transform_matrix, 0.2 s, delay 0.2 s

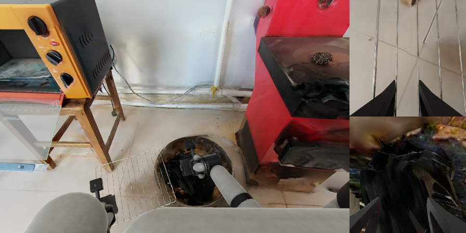R 483 19 118, 44 34 -84, 37 -91 -17, 54. L 322 358 113, 57 21 -80, 34 -94 0, 26. Base. Camera 64 61 865, 71 2 -70, 1 -100 -1
right matrix: 0.819 0.373 0.435 0.483 0.237 -0.912 0.335 0.019 0.522 -0.171 -0.836 0.118; gripper: 0.054
left matrix: 0.747 0.345 0.569 0.322 0.275 -0.939 0.209 0.358 0.606 0.000 -0.796 0.113; gripper: 0.026
base: 0.000 0.000 0.000

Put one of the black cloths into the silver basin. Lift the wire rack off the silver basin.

right matrix: 0.816 0.374 0.440 0.485 0.237 -0.912 0.335 0.019 0.527 -0.169 -0.833 0.120; gripper: 0.055
left matrix: 0.747 0.345 0.568 0.322 0.275 -0.939 0.209 0.358 0.605 0.000 -0.796 0.113; gripper: 0.000
